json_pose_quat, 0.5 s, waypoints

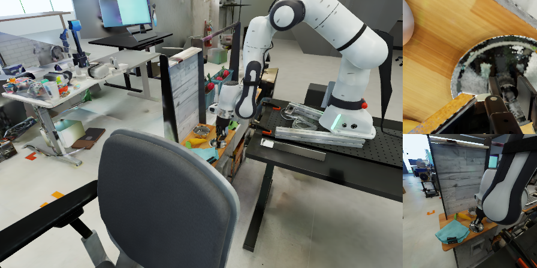R 524 123 18, 12 7 -99, -58 81 -1, 17. Camera 141 1069 756, 38 -73 -56, -89 -46 0
{"arm": {"position": [0.524, 0.123, 0.018], "rotation": [0.066, -0.305, 0.950, 0.017], "gripper": 0.017}}

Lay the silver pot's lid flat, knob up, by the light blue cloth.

{"arm": {"position": [0.523, 0.125, 0.020], "rotation": [0.067, -0.305, 0.950, 0.019], "gripper": 0.000}}
